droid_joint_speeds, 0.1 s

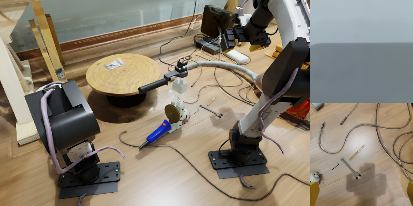R joints -12 76 97 -85 -5 -11, 268 -304 299, 45 0 -89, 0 -100 0, 94. L joints 28 62 11 21 -2 -2, 267 410 78, 75 44 -49, 51 -86 1, 94. Camera -339 86 615, 74 -10 -67, -13 -99 0

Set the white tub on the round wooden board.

[0.00, 0.00, 0.00, 0.00, 0.00, 0.00, 0.00, 0.00, -0.02, 0.00, 0.00, 0.00, 0.00, 0.00]
